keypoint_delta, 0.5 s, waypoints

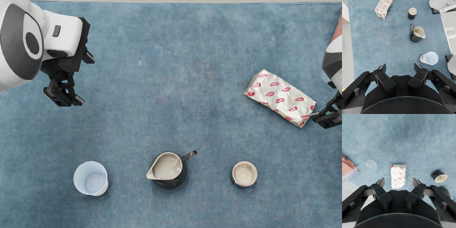R 333 889 339, -29 94 18, -54 0 -84, 85. L -175 813 352, 34 94 -6, -16 -1 -99, 85. Camera 1006, 0 94 33, 100 0 0

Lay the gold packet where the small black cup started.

done
